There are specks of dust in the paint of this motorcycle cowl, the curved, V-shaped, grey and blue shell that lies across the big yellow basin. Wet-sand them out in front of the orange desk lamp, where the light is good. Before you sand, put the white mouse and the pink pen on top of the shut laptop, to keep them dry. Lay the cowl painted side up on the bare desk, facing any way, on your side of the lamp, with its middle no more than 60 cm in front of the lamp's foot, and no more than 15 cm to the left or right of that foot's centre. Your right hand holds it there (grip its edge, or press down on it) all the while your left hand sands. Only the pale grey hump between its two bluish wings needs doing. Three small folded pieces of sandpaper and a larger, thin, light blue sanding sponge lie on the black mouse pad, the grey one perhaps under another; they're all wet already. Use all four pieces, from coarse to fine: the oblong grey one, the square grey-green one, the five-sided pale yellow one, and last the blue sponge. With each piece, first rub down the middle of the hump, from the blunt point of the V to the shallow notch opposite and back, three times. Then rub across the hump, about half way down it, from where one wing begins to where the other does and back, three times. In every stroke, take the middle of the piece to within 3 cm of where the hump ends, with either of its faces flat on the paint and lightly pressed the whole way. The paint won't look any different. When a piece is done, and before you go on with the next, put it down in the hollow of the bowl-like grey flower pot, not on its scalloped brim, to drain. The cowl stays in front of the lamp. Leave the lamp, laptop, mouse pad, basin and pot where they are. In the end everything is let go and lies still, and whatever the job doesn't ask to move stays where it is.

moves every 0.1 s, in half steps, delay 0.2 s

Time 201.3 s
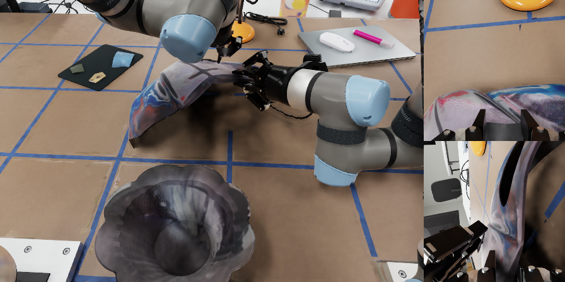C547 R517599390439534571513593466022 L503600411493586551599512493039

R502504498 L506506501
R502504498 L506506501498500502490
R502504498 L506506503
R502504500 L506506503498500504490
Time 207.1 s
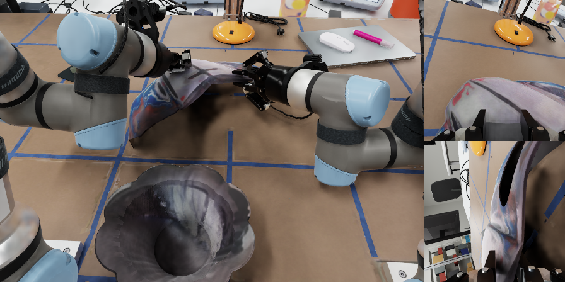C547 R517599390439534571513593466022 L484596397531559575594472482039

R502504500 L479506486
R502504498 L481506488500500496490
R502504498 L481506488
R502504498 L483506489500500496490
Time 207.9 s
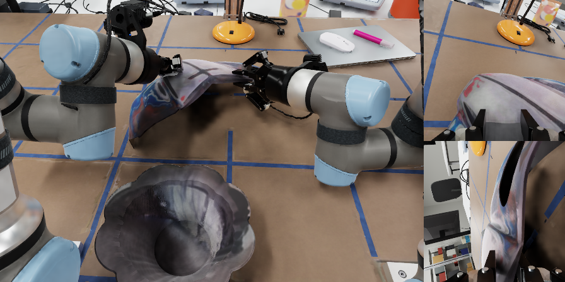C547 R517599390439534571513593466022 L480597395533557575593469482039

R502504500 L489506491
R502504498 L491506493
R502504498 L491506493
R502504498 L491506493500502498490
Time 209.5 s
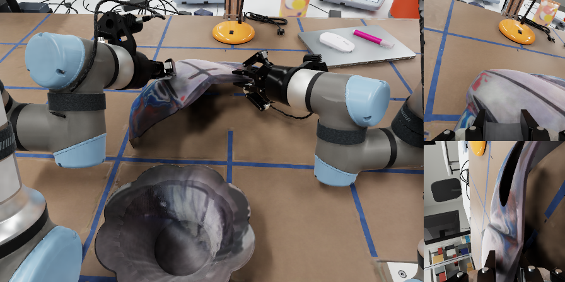C547 R517599390439534571513593466022 L477598393535556575593468481039

R502504498 L498502498
R502504498 L498502498
R502504500
R502504500
R502504500
R502504500
R502504500
R502504498
R502504498 L492474501
R502504498 L486448501
R502504500 L486410499500502500490
R502504500 L490380497500504500490
R502504500 L496388480502518504490
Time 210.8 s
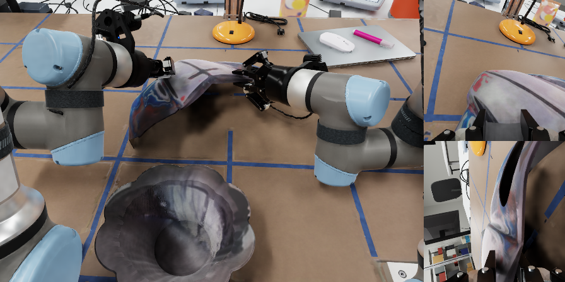C547 R517599390439534571513593466022 L476596392535556575593468481039

R502504500 L503406464503530508490
R502504498 L511434437505552514490
R502504498 L515460414508570519490
R502504498 L519478396508584521490
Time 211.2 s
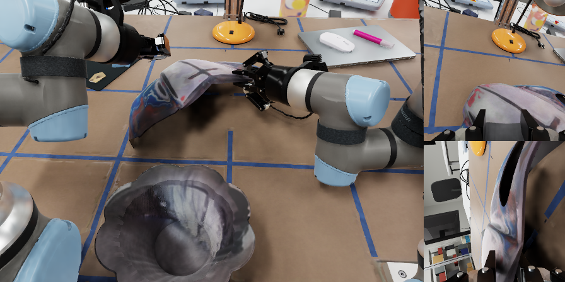C547 R517599390439534571513593466022 L476583391539557573592469475039

R502504500 L521488386510592523490
R502504500 L522492382510596523490
R502504500 L522494382510596523490
R502504500 L522494380512598521490
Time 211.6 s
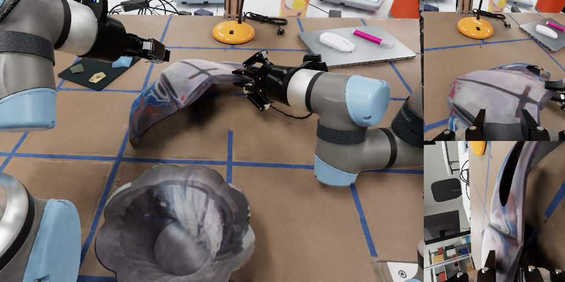C547 R517599390439534571513593466022 L478580379555560558581478446039

R502504498 L522494380512598521490
R502504498 L522494376512600523490
R502504498 L523494372512604523490
R502504500 L523494366512608525490
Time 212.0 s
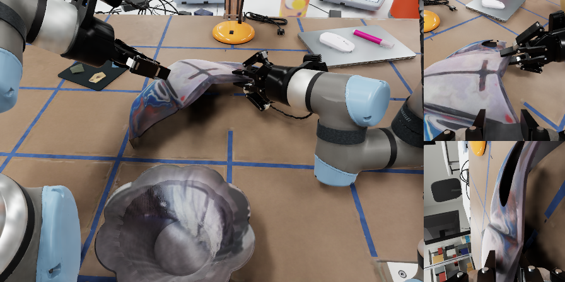C547 R517599390439534571513593466022 L480580363569565531550489414039

R502504500 L523496362510612527490
R502504500 L522496358510614529490
R502504500 L520496358510616529490
R502504498 L520498358510618529490
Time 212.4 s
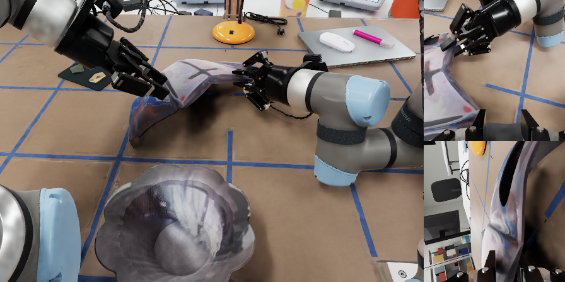C547 R517599390439534571513593466022 L483580350570572507514496401039

R502504498 L518498358510618529490
R502504498 L516498360510618529490
R502504500 L516498360510618529490
R502504500 L515500362510618529490
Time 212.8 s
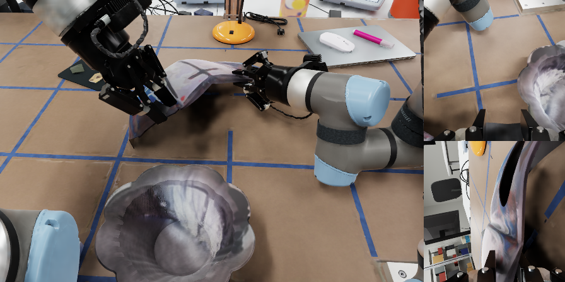C547 R517599390439534571513593466022 L486580333556580479466498406039

R502504500 L515500364511618531490
R502504500 L515500366512616529490
R502504498 L513502368512614529490
R502504498 L512512381512606527490
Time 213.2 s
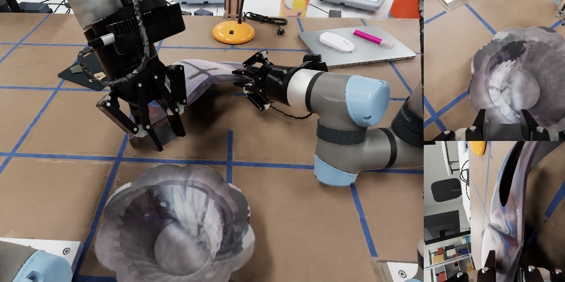C547 R517599390439534571513593466022 L488580315530587460426495433039

R502504498 L511522391512596525490
R502504500 L508560409516576519490
R502504500 L506596425519560512490
R502504500 L501632446523538506490
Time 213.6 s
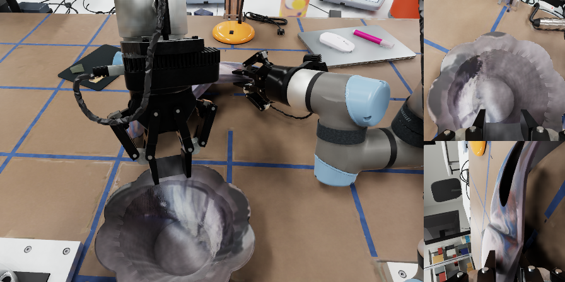C547 R517599390439534571513593466022 L489581300501590457405487471039

R502504500 L497656460524524500490
R502504498 L496650472522512498490
R502504498 L494636480518506497490
R502504498 L495604486514502497490
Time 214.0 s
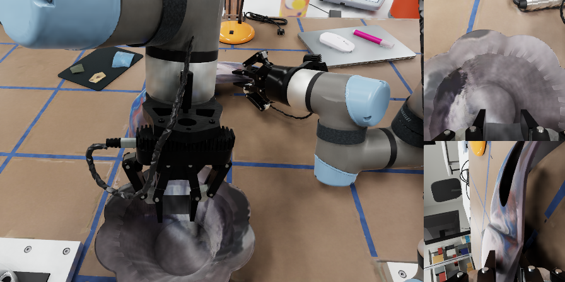C547 R517599390439534571513593466022 L490595293490594466402485489039

R502504500 L495580490510500497490
R502504500 L498556494508500497490
R502504500 L498542496506500498490
R502504500 L498526496
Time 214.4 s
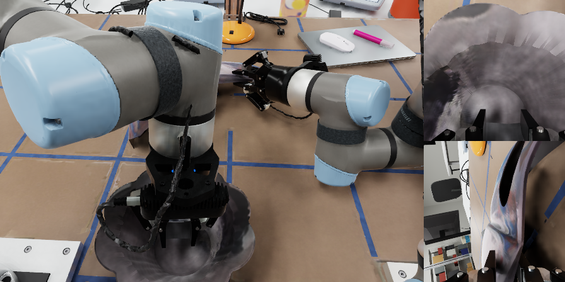C547 R517599390439534571513593466022 L490609291491596472401487489039

R502504498 L498516498
R502504498 L500510498
R502504498 L500506500
R502504500
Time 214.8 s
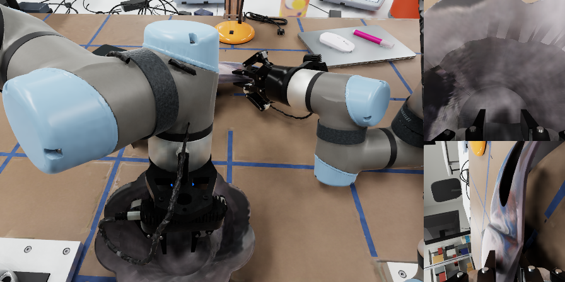C547 R517599390439534571513593466022 L489613291491596474401488489039

R502504500
R502504500
R502504500
R502504498
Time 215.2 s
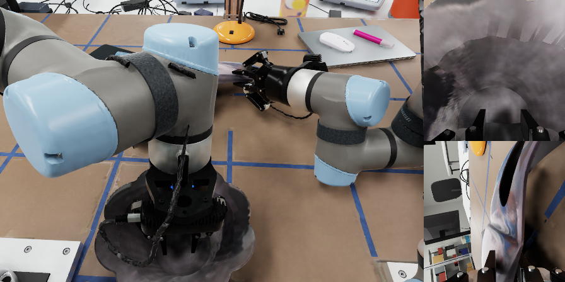C547 R517599390439534571513593466022 L489613291492596474401489489039

R502504498
R502504498 L500498500500500500514
R502504500 L500498500500500500513
R502504500 L500498500500500500513
R502504500 L500498500500500500513
